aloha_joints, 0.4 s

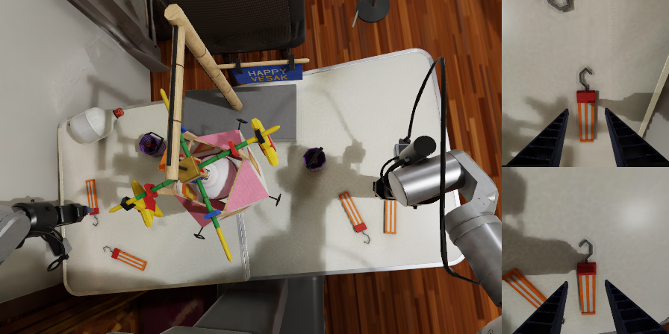R joints -39 -71 59 -81 -78 62 -66, 306 -421 54, -1 -2 -100, -6 -100 3, 51. L joints -2 80 -28 -94 -108 -53 65, 248 492 68, 0 4 -100, -21 98 4, 50. Camera 284 -201 903, 11 19 -98, 0 -98 -19
[-0.040, 1.402, -0.496, -1.634, -1.880, -0.930, 1.133, 0.49, -0.687, -1.242, 1.025, -1.420, -1.359, 1.077, -1.157, 0.49]

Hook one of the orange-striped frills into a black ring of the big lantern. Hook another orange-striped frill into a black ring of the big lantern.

[-0.071, 1.342, -0.524, -1.577, -1.925, -0.928, 1.141, 0.49, -0.678, -1.194, 1.037, -1.351, -1.346, 1.046, -1.191, 0.48]
